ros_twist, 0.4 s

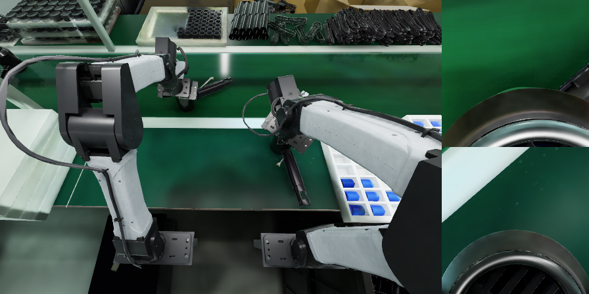R 330 -193 88, 37 -32 -87, -65 -76 0, 98. L 528 178 58, 46 -5 -89, -11 -99 1, 98. Camera 26 9 574, 46 2 -89, 2 -100 -2

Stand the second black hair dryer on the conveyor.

right_twist: {linear: {x: -0.002, y: -0.001, z: -0.024}, angular: {x: 0.01, y: 0.00, z: -0.01}}
right_gripper: {position: 0.098}
left_twist: {linear: {x: 0.000, y: 0.001, z: 0.000}, angular: {x: 0.00, y: 0.00, z: 0.00}}
left_gripper: {position: 0.098}
